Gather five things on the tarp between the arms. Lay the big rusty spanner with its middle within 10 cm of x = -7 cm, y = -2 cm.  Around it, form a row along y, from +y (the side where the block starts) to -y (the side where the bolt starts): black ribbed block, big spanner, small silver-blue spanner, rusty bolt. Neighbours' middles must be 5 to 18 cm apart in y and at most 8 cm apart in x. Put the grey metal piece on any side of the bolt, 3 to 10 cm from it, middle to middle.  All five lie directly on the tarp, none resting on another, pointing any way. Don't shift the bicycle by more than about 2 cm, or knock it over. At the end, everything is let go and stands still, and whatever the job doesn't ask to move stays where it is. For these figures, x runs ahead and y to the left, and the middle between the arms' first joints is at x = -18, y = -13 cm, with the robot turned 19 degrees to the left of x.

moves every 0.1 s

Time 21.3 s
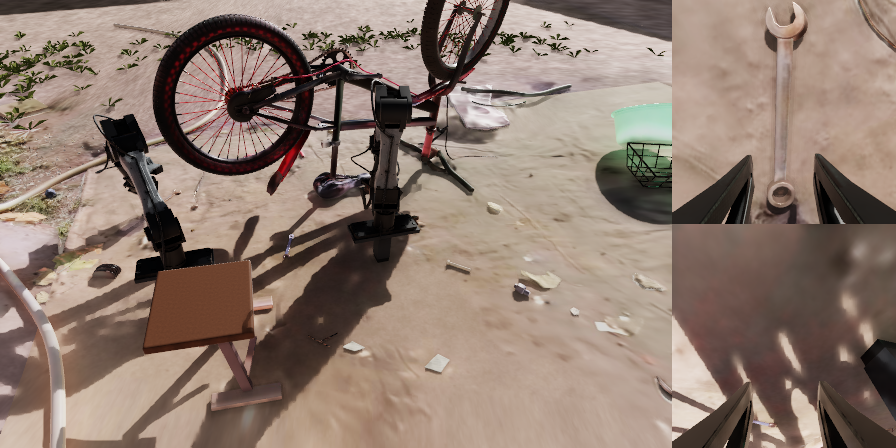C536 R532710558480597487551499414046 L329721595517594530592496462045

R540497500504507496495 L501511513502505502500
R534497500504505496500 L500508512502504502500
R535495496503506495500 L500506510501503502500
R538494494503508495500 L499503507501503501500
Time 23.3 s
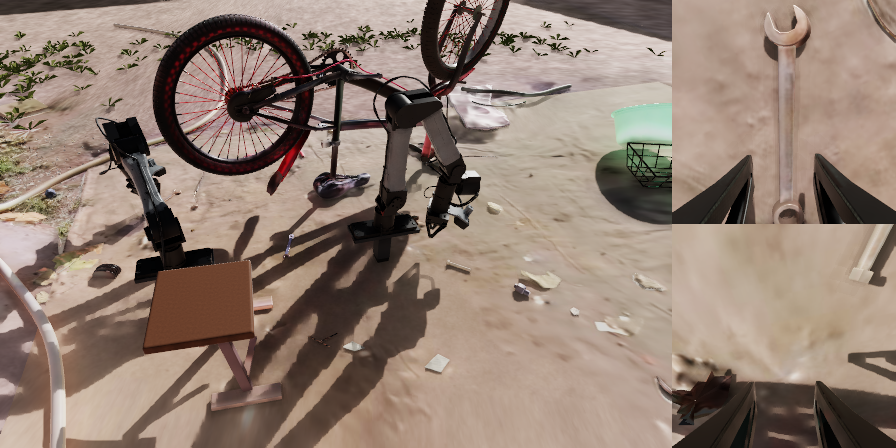C536 R578714534489599504476501403043 L330724598516594531591498459045

R529507465497511495500 L500499502
R529507464497511494500 L500499502
R526507465497510495500
R519503475497506496500
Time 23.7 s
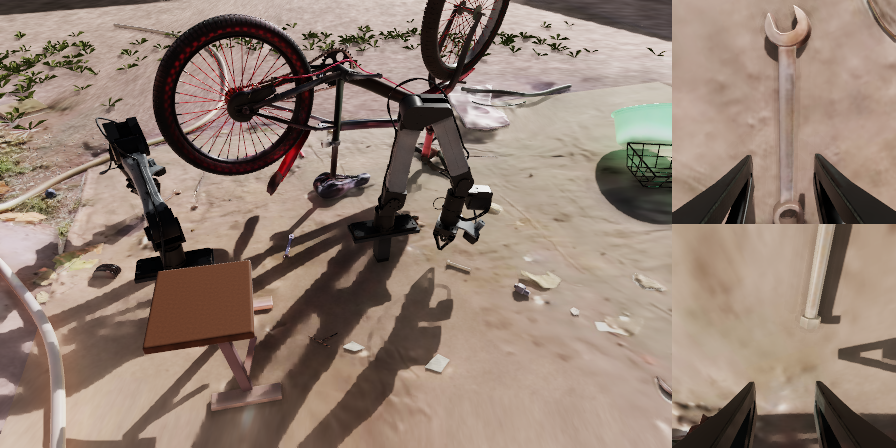C536 R586718522493600505458501409043 L330724598516594531591498459045

R517503479497504496500
R517503480497504496500
R517503480497504497500
R515502482497503497500
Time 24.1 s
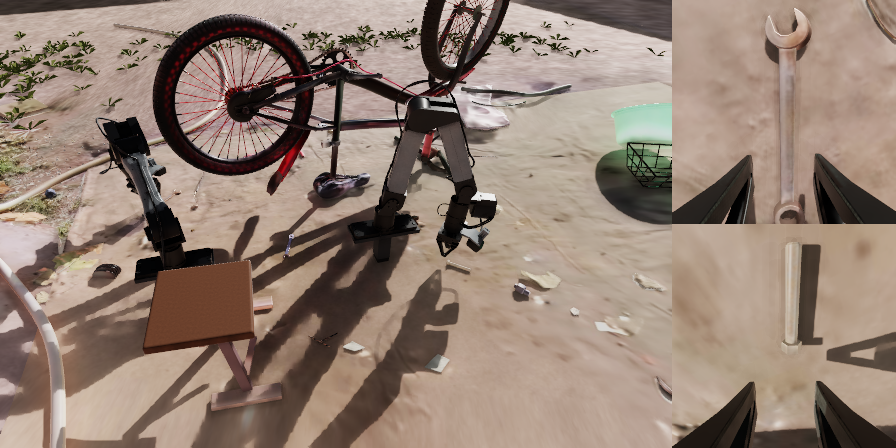C536 R588720518495600505452502412043 L330724598516594531591498459045

R514500485497502497500
R512499488497501497500
R512499489497500497500
R512499488497501497500
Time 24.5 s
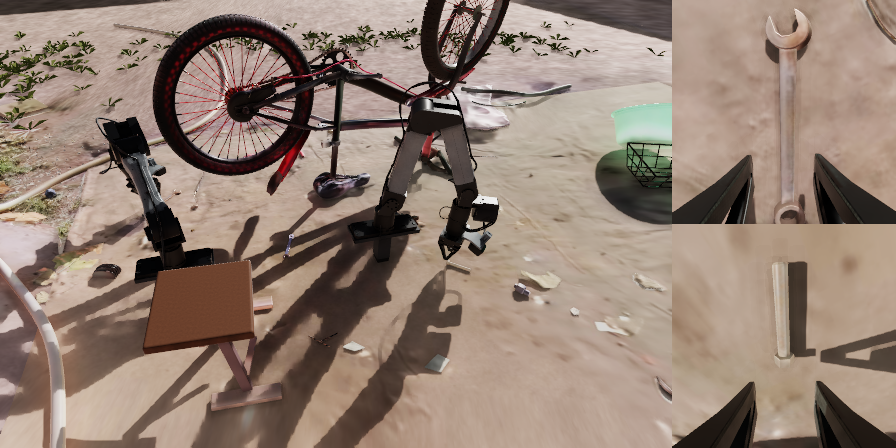C536 R589721515496600504449502414043 L330724598516594531591499459045

R512500487497501497500
R512500487497501497500
R512500489497501498500
R511498491497500498500
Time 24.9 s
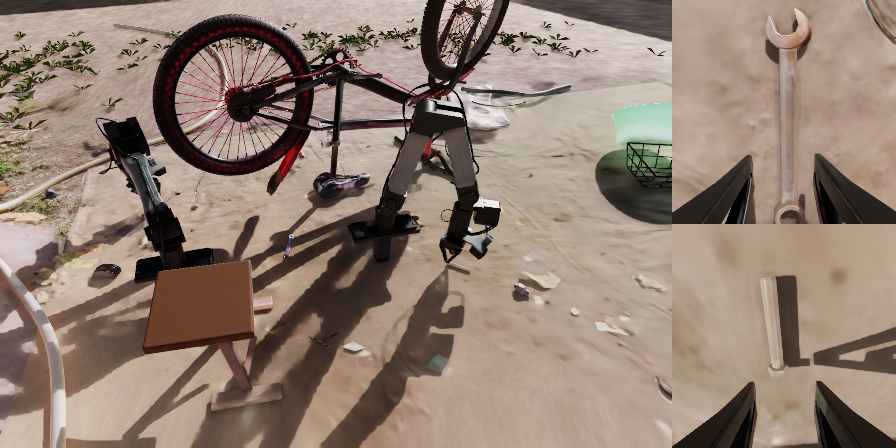C536 R590723513497600504446502416043 L330724598516594531591498459045

R510497492497499498500
R509496493497499497500
R509496493497499497500
R509496494497499498500
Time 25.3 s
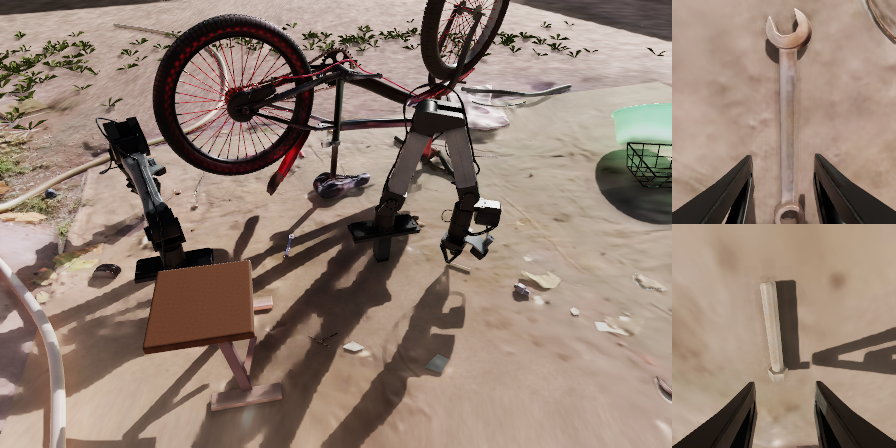C536 R591723513497600504446502416043 L330724598516594531591499459045

R508496494497499498500
R508496494497499498500
R508496494497499498500
R508496494497499498500
R508496494497499498500
R506497495
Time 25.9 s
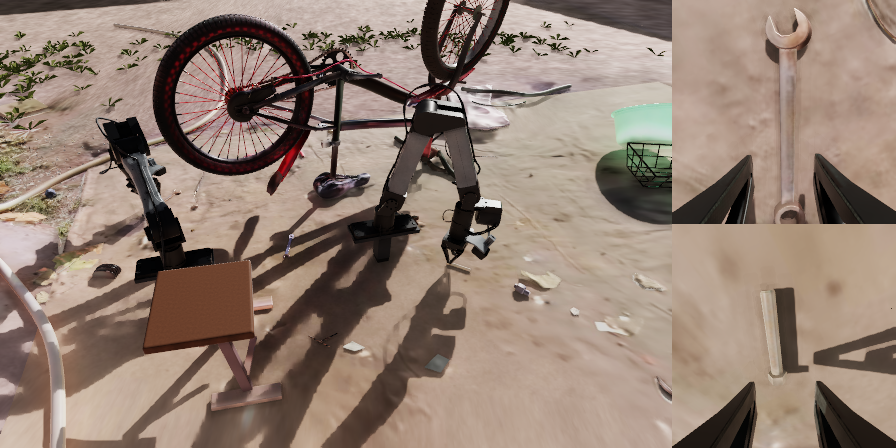C536 R592722512498600502446501416043 L330724598516594531591498459045

R504498497
R502498498
R502498499
R503498499
R503498499
R503498500
R502499500
R502499500
R502499500
R502499500
R502499500
R502499500
R502499500
R502499500
R504500500 L502500502
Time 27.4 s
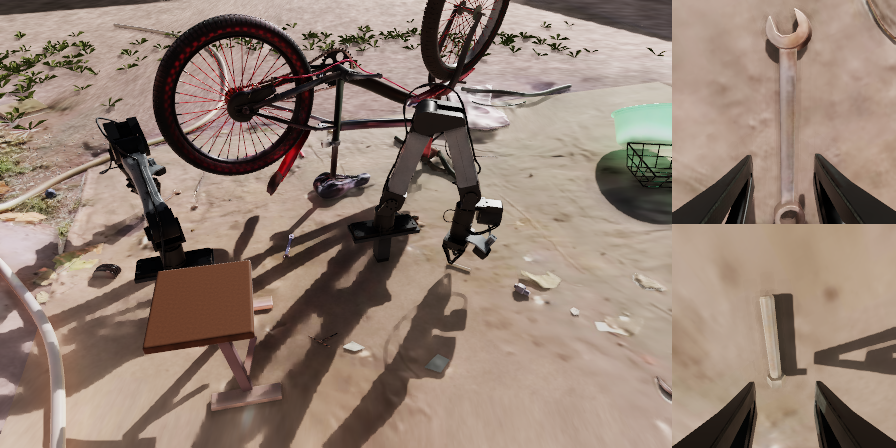C536 R593722511498600501447500415043 L330724598516594531591498459045

R506502500500498499500 L503501504
R506503500 L504502505499501500500
R504506500 L505503505
R503507501501497502500 L505504504
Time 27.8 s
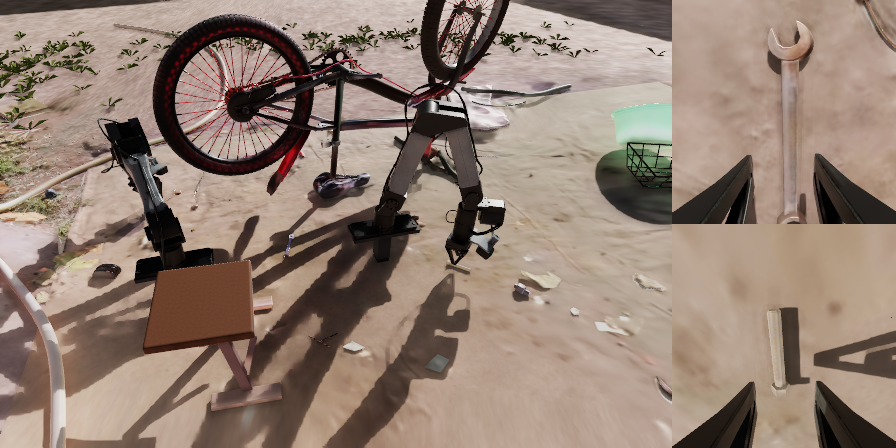C536 R595723511500600501448501415043 L330724601515593532591500458045

R502507501501498502500 L505504502
R502508501 L505505501
R501509502501498501500 L505506501
R500509502 L504506501
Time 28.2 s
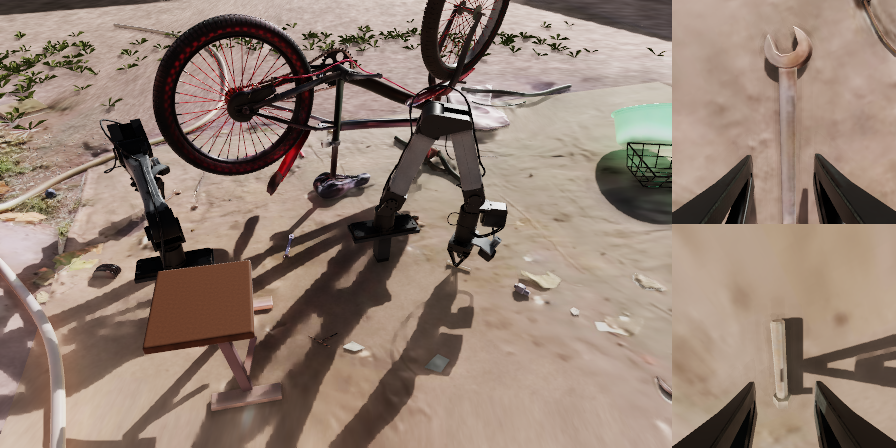C536 R597724511500600501449501414043 L331725602515594532591499458045

R499509502 L504507501
R499510502 L504508500
R499508502 L503506500
R498508503 L501506500
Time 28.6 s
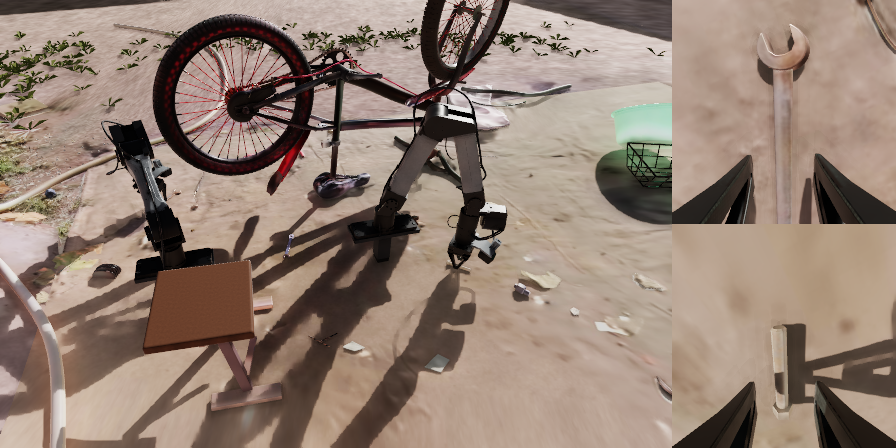C536 R597727510500600501450500414043 L333728603516594530591498458045

R499508502 L501506500
R498506502 L500506500
R497505503 L500505499
R497503503 L501506499
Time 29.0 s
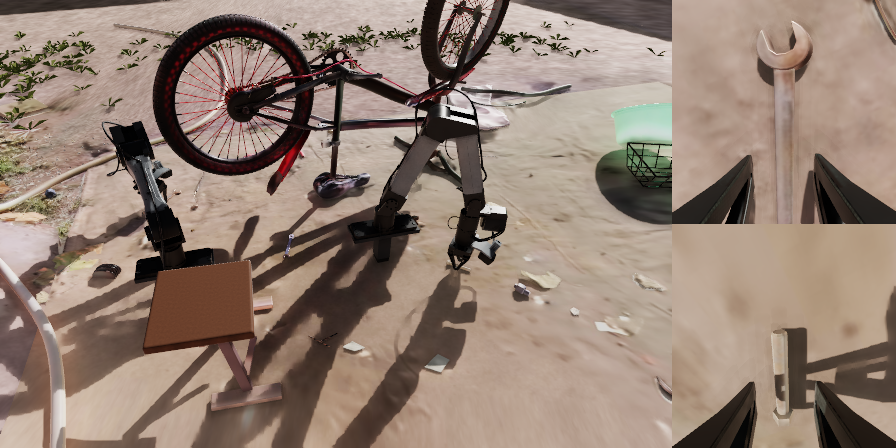C536 R597728510500600501450501413043 L333729603516594531591498458045

R497503503 L500506499
R497503503 L501506499
R497503503 L500505499
R497503502 L500505499
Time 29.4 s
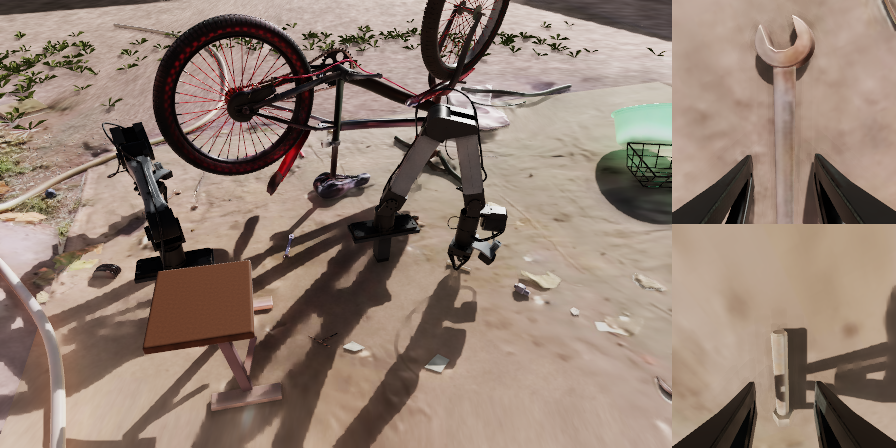C536 R597728510500600501450500413043 L333731603516594531591498458045

R497503502 L501506499
R498502502 L501506499
R498501502 L501507498
R498501502 L501508497
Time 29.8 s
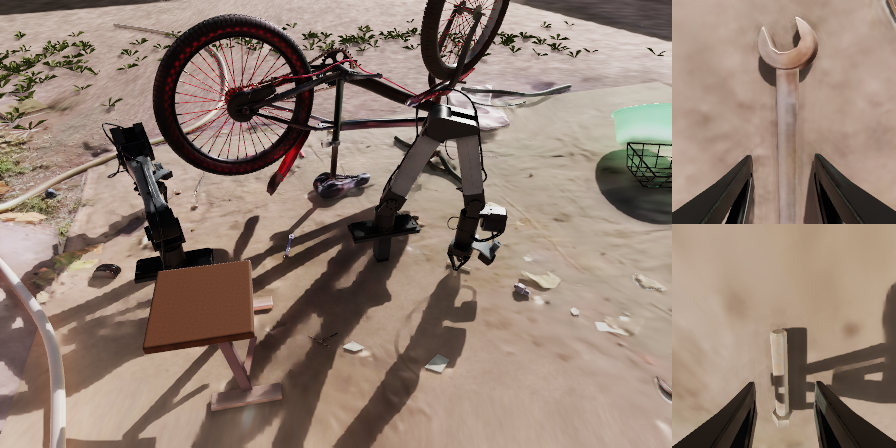C536 R597728510499600501450500413043 L332731604515594532591499458045

R498501502 L502510497
R498501502 L502512496
R500500500500500500500 L500500500500500500500
L500500500
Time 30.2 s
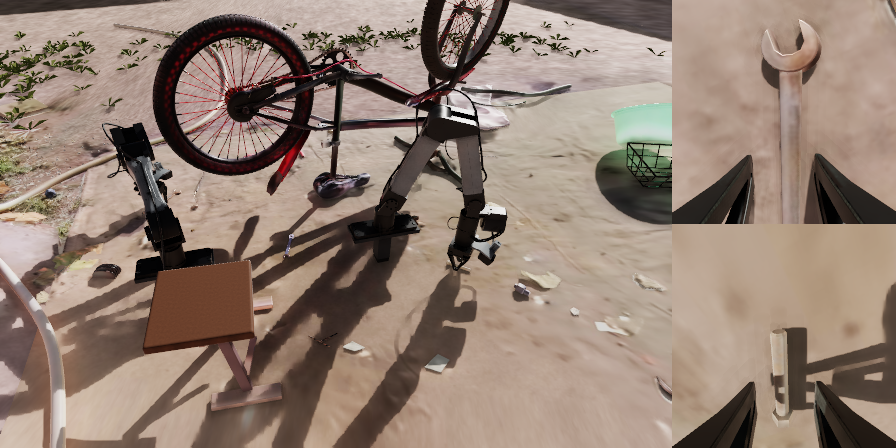C536 R597728510499600501450500413043 L332731604515593532591500458045

hold
hold
R500503500 L501501499500500500460
R500505500 L501502499500500500460
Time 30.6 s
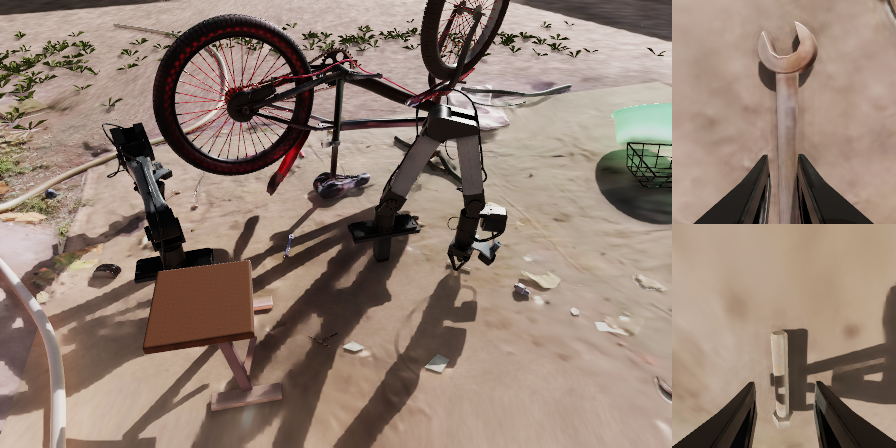C536 R597728510500600501450500413043 L332731605515593533591500458018

R499507500 L501502498499500500478
R498507500 L501502497499500499487
R498505501500500501460 L501502498499500499487
R498503501500500501460 L501502498499500499487
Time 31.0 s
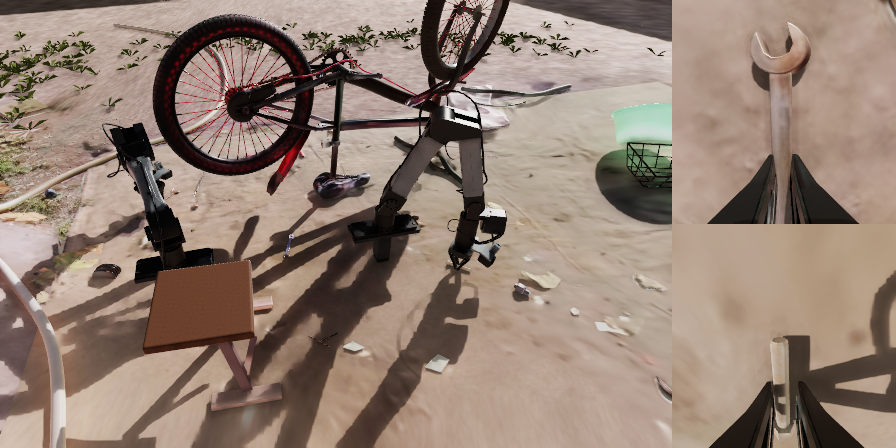C536 R597730510500600501450500413014 L332731605515593533591501458013

R498501500500500500481 L501502498
R498501500500500500491 L501502497
R498501500500500500491 L501502497
R498501500500500500491 L501502497
R498501500 L501502497
R498501501 L501502497
R498501501 L501502497
R498501501 L501502497
R498501500 L501502497
R498501500 L502502498
R498501500 L502502498
R498501501 L502502499
R498501501 L501502498
R498501500 L501502498
R498501500 L501502498
R498501500 L502502498
R498501501 L502502499
R498501501 L502502498
R498501500 L502502498
R498501500 L501502499
R498501500 L502502498
R498501501 L502502498
R498501501 L502502498
R498501501 L502502498
R498501500 L502502498
R497501500 L502502498
R498501500 L501502498
R498501501 L501502498
R498501501 L501502498
R497492503500497501491 L498495493
R496482505500495501491 L495489488
R495470511500490500491 L496485479
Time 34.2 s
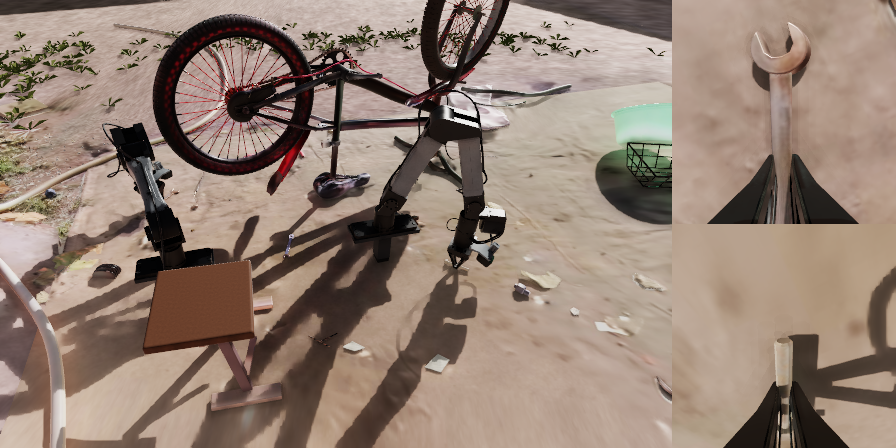C536 R596728511497600501452500412009 L332731604515593532591500458013

R499459517500487497491 L496480470
R500458519500486496491 L494477467501499500490
R494463524500485497491 L496475473503499502490
R489468529500485498491 L501472478504498503490
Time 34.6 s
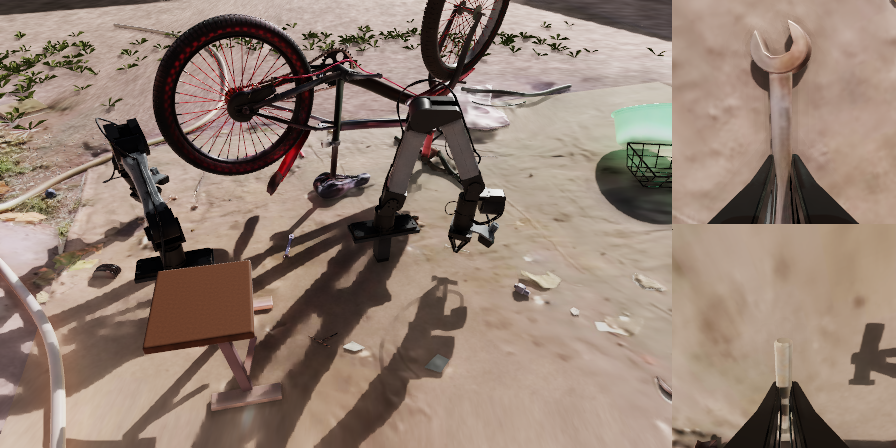C536 R595716518498600501465500406009 L333731592518594529591495459013

R486470533500484499491 L505470482504498503490
R490478523500489499491 L501470491505499503490
R488483524501490499491 L502469493506498504490
R483485529501489499491 L506469491506497504490
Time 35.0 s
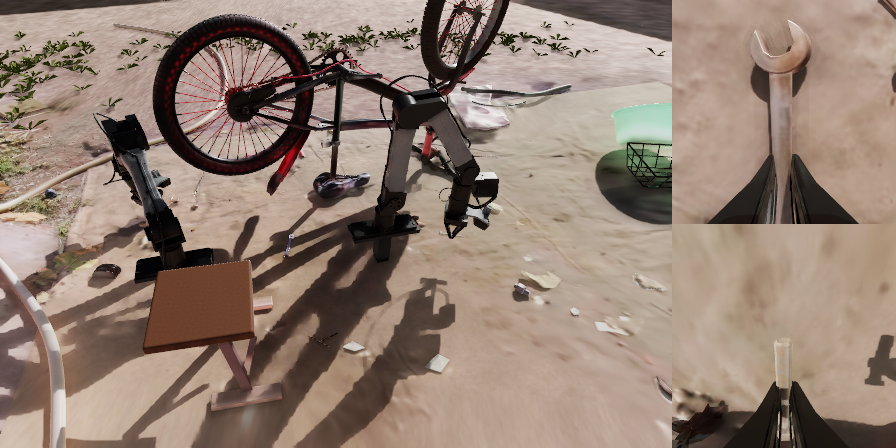C536 R591710526498600501481500402009 L337729585518594528592494460013

R478484536501487499491 L511470485505496504490
R485488525501492499491 L506471493505497504490
R482491524501494500491 L509474491505496504490
R477494528500492500491 L513476487505496504490
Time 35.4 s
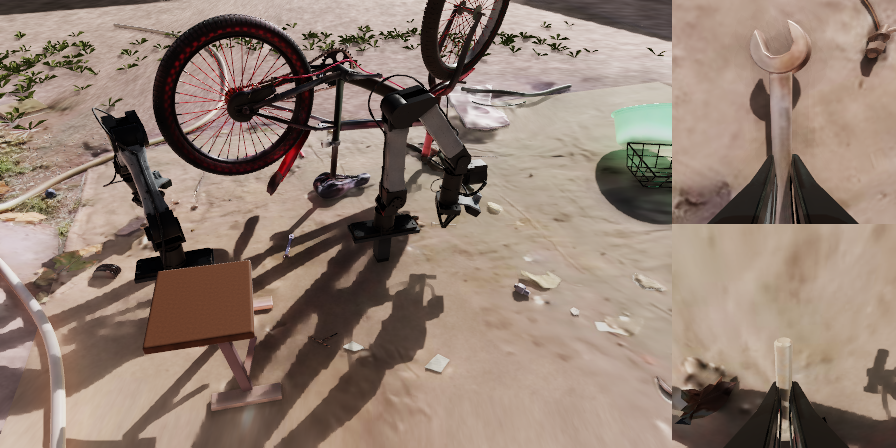C536 R586707536499600501495501400009 L341727579516594530593496463013

R474494531500490500491 L518477483504496503490
R472494530501490500491 L520478481504496503490
R468496528501490500491 L521480479504495503490
R470496524501492500491 L519481480504496503490
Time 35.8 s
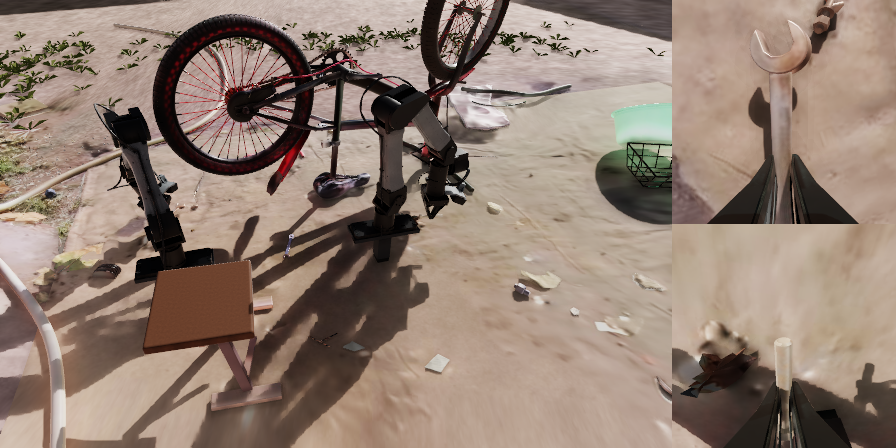C536 R578707547499600501512501401009 L350726570515594529594495466013

R469497521501492500491 L519482479504495503490
R467497519500491501491 L519483477505495503490
R466498516500491501491 L519483476504495503490
R467498513500491500491 L520484475504495502490
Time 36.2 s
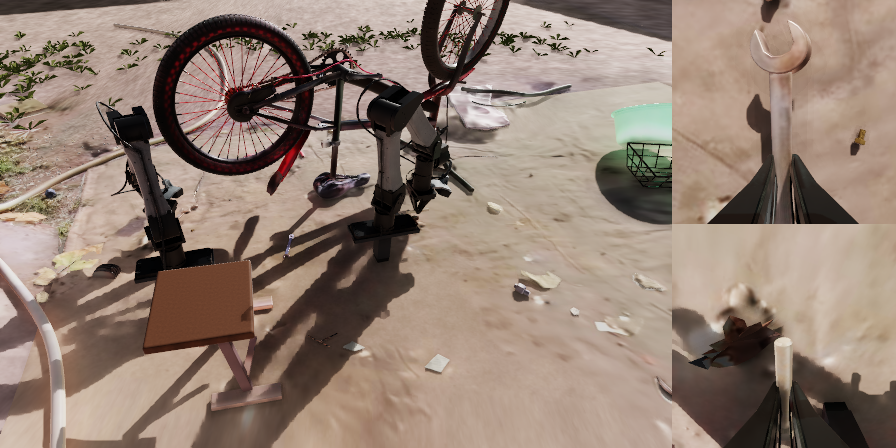C536 R568707554499600500527501404009 L357725561514594530595496470013

R466498511501491500491 L520484474504495503490
R466498510501491500491 L521485472504495503490
R467498507500491501491 L522484473504495503490
R467498504500492501491 L523484473504495502490
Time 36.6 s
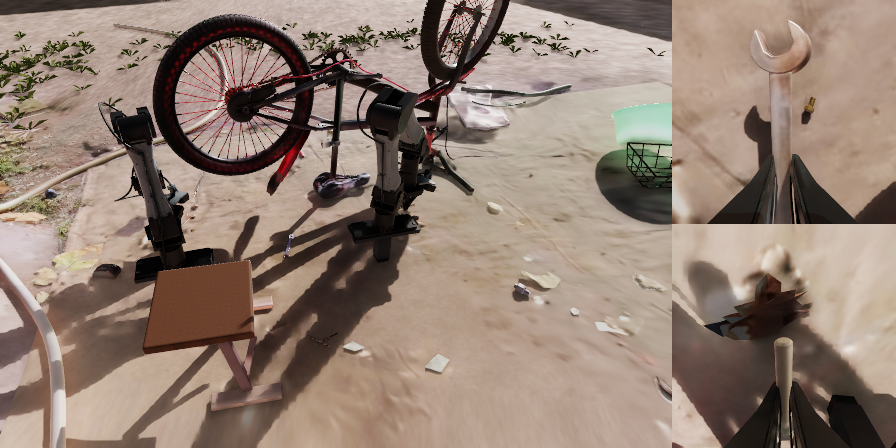C536 R559707558499600501540501408009 L365723551512594531596496472013

R467499503500492501491 L524484473504494502490
R476498501500496501491 L515486483504495502490
R476498499500495501491 L517485486504495502490
R473498498500493501491 L522484485504494503490
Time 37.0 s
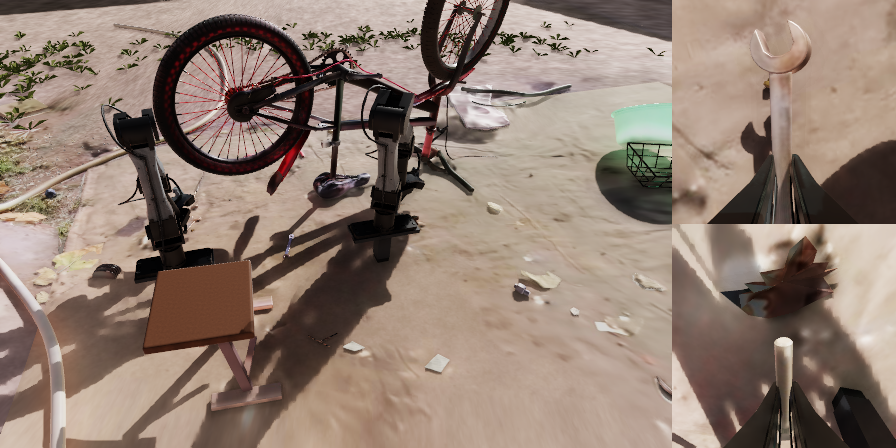C536 R550707560499600501552501414009 L374720542511594531597497475013

R469499498500491501491 L529482481504494503490
R466499497500491501491 L530481483503493502490
R463499495500490501491 L531481486503491501490
R470498495500493501491 L523484491503491501490
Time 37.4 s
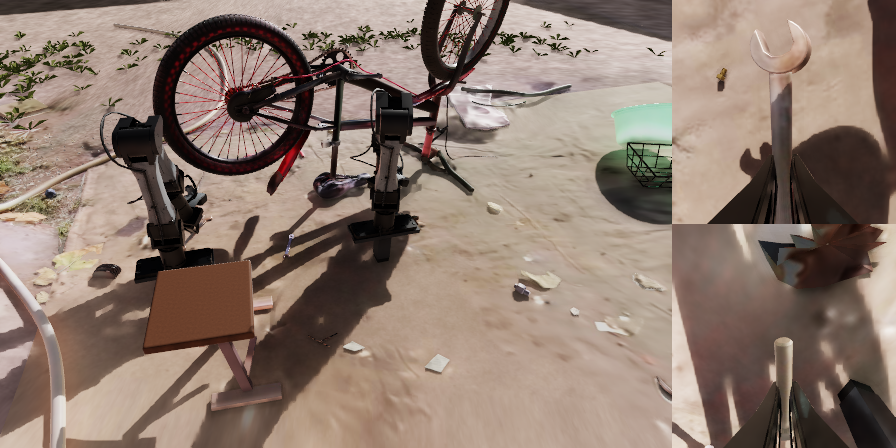C536 R539707560499600501565501424009 L387715537510594532597498475013

R469498492499493501491 L523484496503490501490
R466498491499491500491 L526484497502490502490
R474498491500494500491 L519486499503491501490
R474498490500494500491 L520484505505490501490
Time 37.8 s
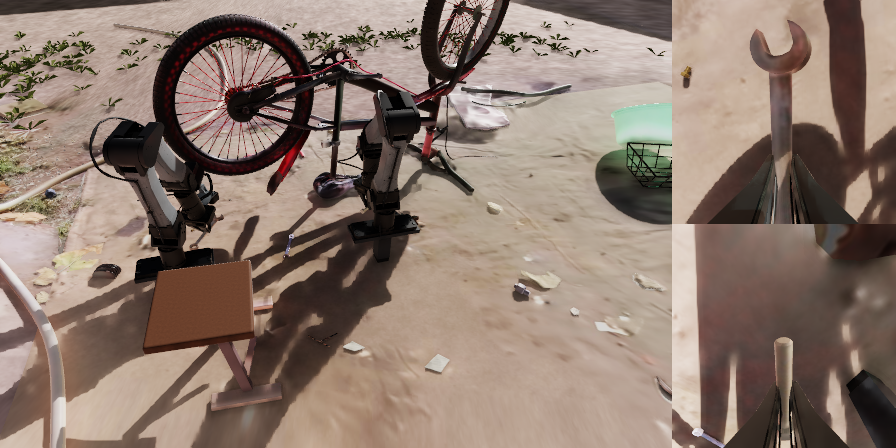C536 R528707559499600500575501434009 L396712533509595530597497477013

R470497488500491500491 L524482509505490502490
R475498489500493500491 L521483511506491501490
R475497489500494500491 L523482516508489500490
R471497487500492500491 L528485513507489501490
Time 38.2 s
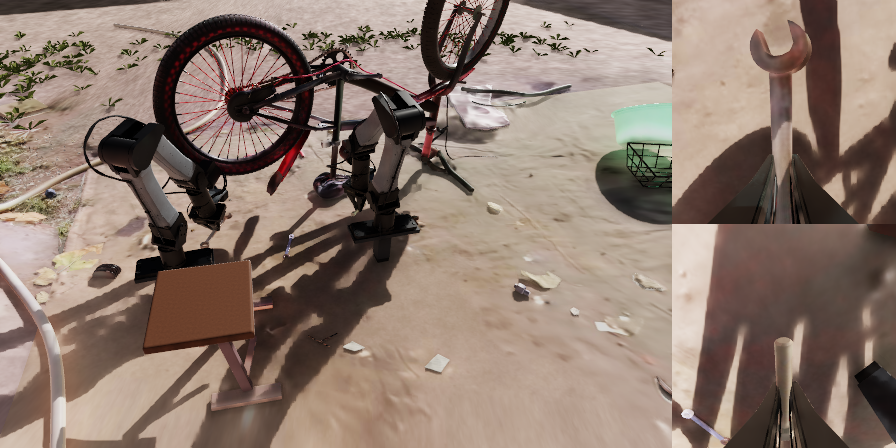C536 R519707555499600500584501445009 L406709533508595530598499480013

R475497489500493500491 L525487512506491500490
R474497489500494500491 L525495510505489500490
R470497489500492500491 L527503508505489500490
R469496491501492501491 L529505507505490500490
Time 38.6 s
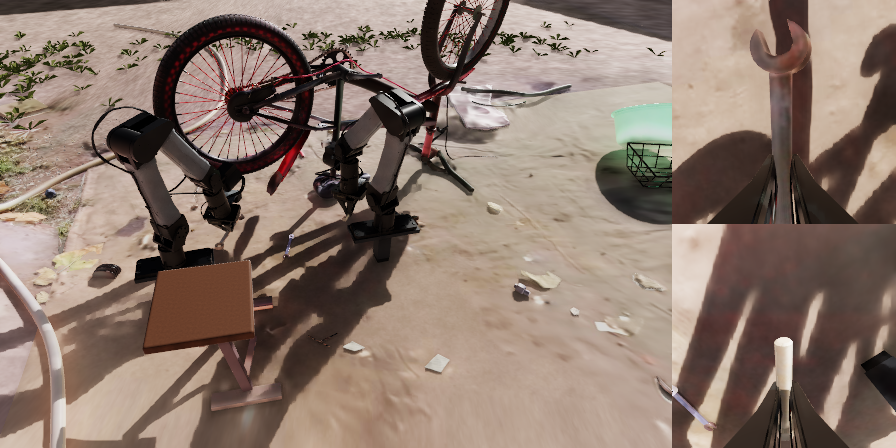C536 R511708550500600498590499457009 L416711532505596529599500483013

R467500490501492501491 L526509509506490499490
R464505486501491502491 L524514510507490499490
R467506485501491501491 L520515509507491499490
R470512484500491501491 L516517507506492500490
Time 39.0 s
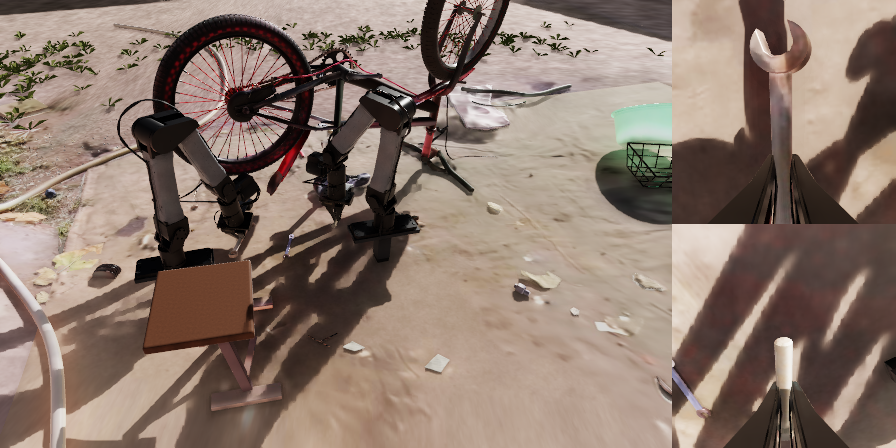C536 R502710545500600499595500470009 L424718532504595530599500487013

R471517484500491501491 L515517508506493500490
R476517486500492500491 L512513509506494500490
R481517487500493500491 L510511508506495499490
R483517490500494501491 L509509509506495499490
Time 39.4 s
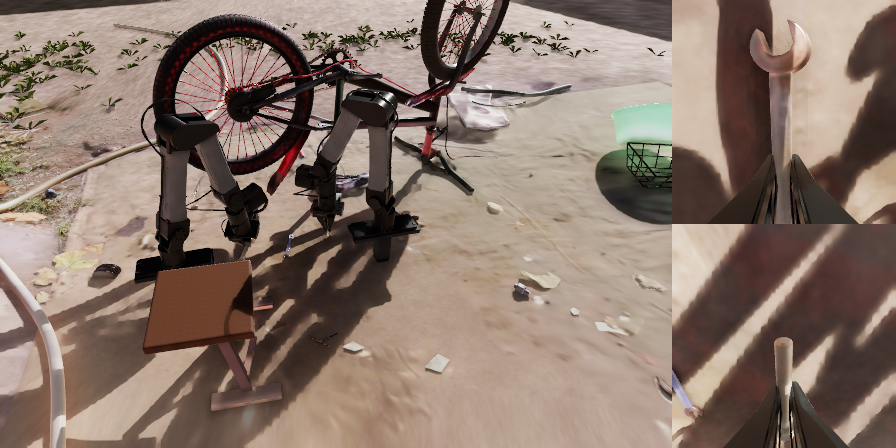C536 R494718540499600499599501483009 L428726532503595531600500491013

R486517491500494500491 L508508509505496499490
R492510494500497499491 L505502509505497499490
R494508496500497500491 L505499510506497499490
R492508498 L505498509506498499490
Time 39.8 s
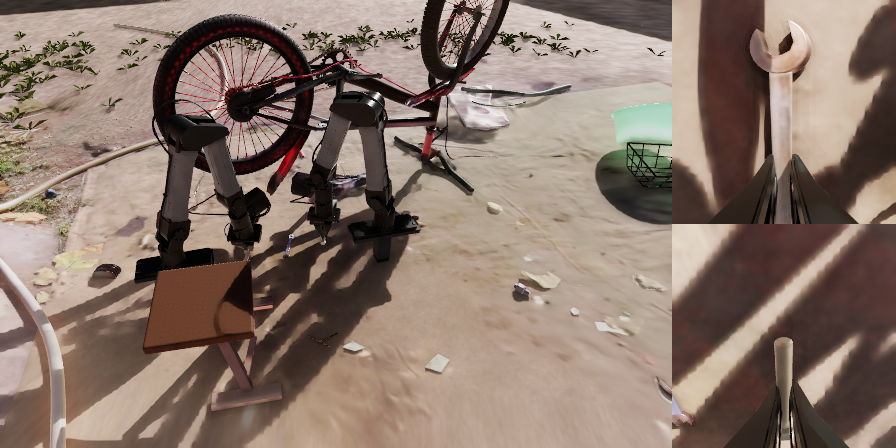C536 R492723539499600499599501488009 L429730531502595531600500493013

R493509497500497500491 L505499509506498500490
R497508495500497499491 L504499509505498500490
R496506496 L503499507505498500490
R495505498500497500491 L502498506504499499490
